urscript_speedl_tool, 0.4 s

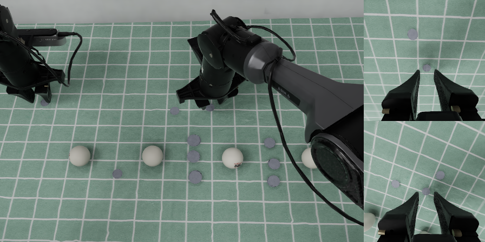R 33 654 395, -5 99 13, 94 0 34, 32. L -324 656 415, -1 100 1, 100 1 0, 28. Camera 689, -4 88 47, 100 4 0

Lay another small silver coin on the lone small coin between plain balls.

speedl(in_tool([-0.003, -0.001, 0.023, 0.01, 0.01, 0.01]), a=5) # right
rq_move(173) # right
speedl(in_tool([0.000, 0.000, 0.004, 0.00, 0.00, 0.00]), a=5) # left
rq_move(185) # left
